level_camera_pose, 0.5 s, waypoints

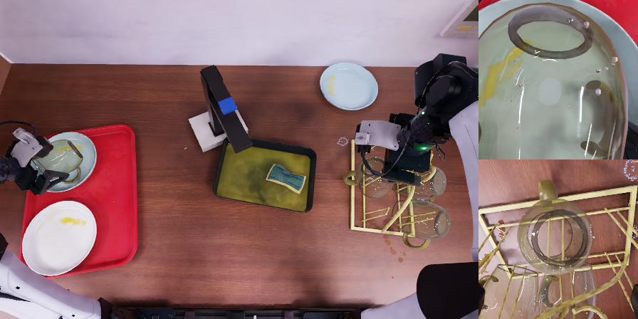R 330 518 201, 12 99 0, 30 -4 95, 95. L -512 657 237, 34 85 39, 74 2 -68, 95. Camera 707, 0 93 36, 100 0 0
R583630300512599500530496595095 L372664309534585539574502432095

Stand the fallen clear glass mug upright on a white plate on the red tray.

R583630300512599500530496595096 L372663310534585539573502432096
